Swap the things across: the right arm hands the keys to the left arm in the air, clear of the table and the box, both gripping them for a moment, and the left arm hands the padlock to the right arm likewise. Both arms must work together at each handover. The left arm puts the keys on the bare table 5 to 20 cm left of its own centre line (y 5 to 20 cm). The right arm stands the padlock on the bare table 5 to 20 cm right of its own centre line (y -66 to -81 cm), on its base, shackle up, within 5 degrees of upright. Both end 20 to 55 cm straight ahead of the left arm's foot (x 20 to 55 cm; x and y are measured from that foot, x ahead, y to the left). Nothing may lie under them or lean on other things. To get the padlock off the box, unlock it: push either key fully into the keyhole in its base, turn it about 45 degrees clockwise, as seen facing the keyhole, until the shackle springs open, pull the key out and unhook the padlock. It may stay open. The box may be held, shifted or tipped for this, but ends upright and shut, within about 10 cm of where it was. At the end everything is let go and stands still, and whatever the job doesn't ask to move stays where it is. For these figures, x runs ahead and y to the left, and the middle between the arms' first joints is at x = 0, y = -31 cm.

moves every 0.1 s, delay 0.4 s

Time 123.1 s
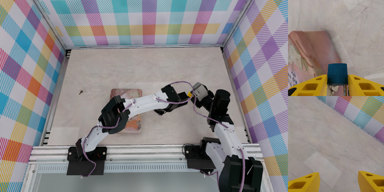C563 R564691359460538583575461554044 L507705344464583542574553458024

L515469516495482467490
L516469516495482467490
L516468517495482467490
L516468518494482468490
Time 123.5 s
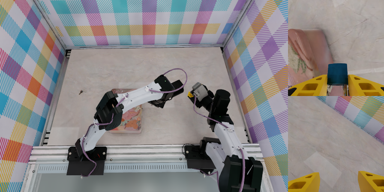C563 R564691359460538583575461554044 L507703348475592530590533471024

R485498497501501499500 L516470516494484470490
R471497495502501499500 L516470515495486472490
R460495493504502499500 L517468514497488473490
R477499495503506500500 L516468511500491477490
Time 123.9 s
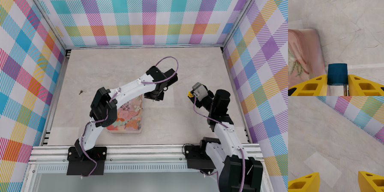C563 R564691359460538583575461554044 L508700352491598519598512486024

R482501497503510500500 L515467512500491477490
R482498499504512500500 L514468514499491477490
R470494497506510500500 L512469515497490477490
R482494501506511501500 L511470514499492480490
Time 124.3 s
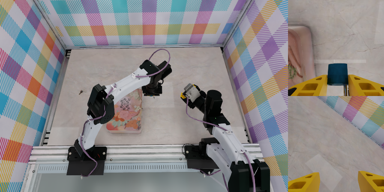C563 R551689356454537581569458559044 L508700355503599510600497501024

R485494504507513501500 L512470514499492479490
R483492505508513502500 L514469514499492478490
R470488501509511502500 L514468517498491476490
R480484504509511504500 L512469515499492479490
